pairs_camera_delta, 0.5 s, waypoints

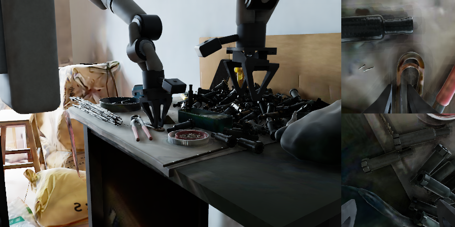R 158 -43 677, 0 98 20, -18 -20 96, 75. L -32 26 848, 9 99 6, -82 11 -56, 14. Camera 210, 0 -98 -20

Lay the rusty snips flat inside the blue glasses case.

R: position x=+0 y=+0 z=+0 grip=+1 | L: position x=+1 y=-1 z=-1 rotation rx=+0.0 ry=-0.1 rz=+0.0 grip=-14
